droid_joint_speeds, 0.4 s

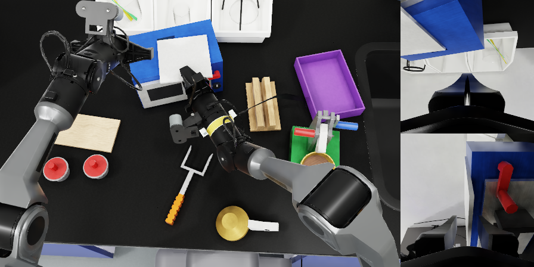R joints 46 126 -75 22 -44 -104, 458 93 140, 86 51 -6, -5 -3 -100, 31. L joints -10 99 -82 8 27 -9, 497 224 218, 79 -9 -61, 11 99 1, 0. Camera 0 3 845, 41 7 -91, 5 -100 -5

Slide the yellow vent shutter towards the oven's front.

[0.00, 0.00, 0.00, 0.00, -0.01, 0.01, 1.00, 0.00, 0.00, 0.00, 0.00, 0.00, 0.00, 1.00]
